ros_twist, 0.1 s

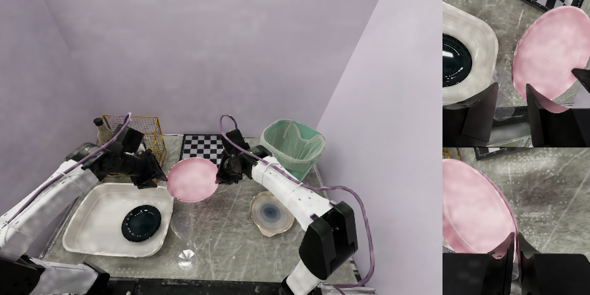R 330 -58 195, 46 34 -82, -8 -91 -42, 3. L 290 150 237, 50 -24 -83, 30 -85 43, 39. Camera -99 -64 803, 70 0 -71, 3 -100 2

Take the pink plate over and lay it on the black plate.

right_twist: {linear: {x: -0.002, y: -0.006, z: 0.000}, angular: {x: 0.00, y: 0.00, z: 0.00}}
right_gripper: {position: 0.000}
left_twist: {linear: {x: 0.000, y: 0.000, z: 0.000}, angular: {x: -0.04, y: -0.02, z: 0.00}}
left_gripper: {position: 0.040}
